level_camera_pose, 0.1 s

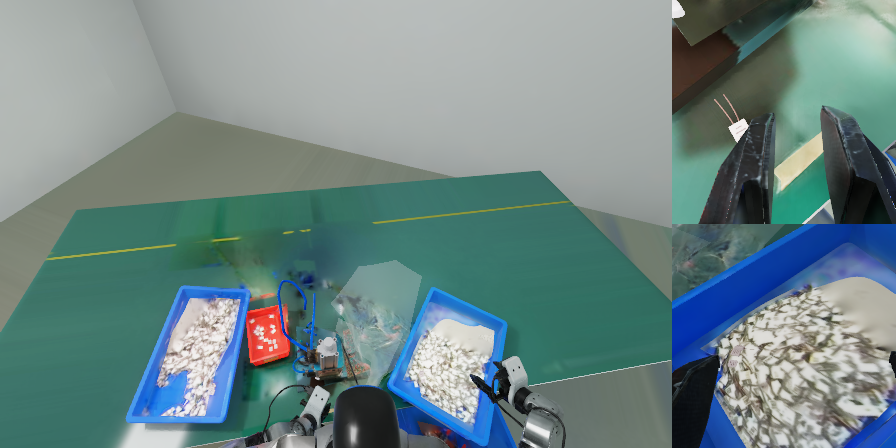R 438 877 247, -36 59 72, 92 9 38, 82. L -11 1056 198, 40 72 56, 86 -9 -50, 19. Camera 1094, 2 74 67, 100 -2 0
R610719312464559572592509538082 L497764299540572556586491450019

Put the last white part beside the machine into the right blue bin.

R609719312464559572592509538082 L495765299534575556590491458019
